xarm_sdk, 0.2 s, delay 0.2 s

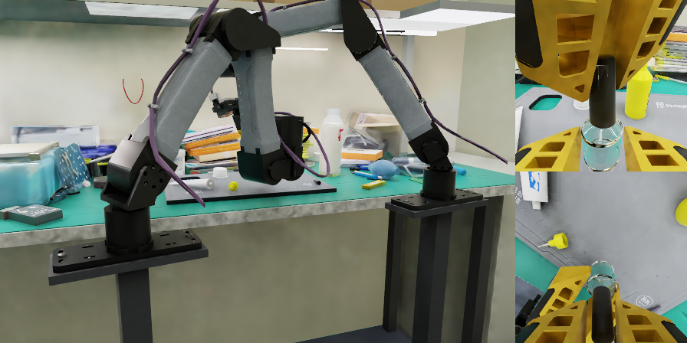R 298 -20 133, -1 0 -100, 57 -82 -1, 16. L 286 -23 87, 100 -4 -2, -4 -100 0, 27. Camera -582 382 238, 89 -42 -19, -43 -90 -1
right.set_servo_cartesian([297.8, -19.7, 132.9, -179.7, 0.2, 34.5])
right.set_gripper_position(147)
left.set_servo_cartesian([285.8, -23.2, 87.0, 177.6, -88.6, 0.3])
left.set_gripper_position(250)

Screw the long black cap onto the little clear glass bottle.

right.set_servo_cartesian([298.2, -20.0, 135.2, -179.6, -0.2, 31.2])
right.set_gripper_position(20)
left.set_servo_cartesian([285.9, -23.5, 86.9, 177.8, -88.6, 0.6])
left.set_gripper_position(174)
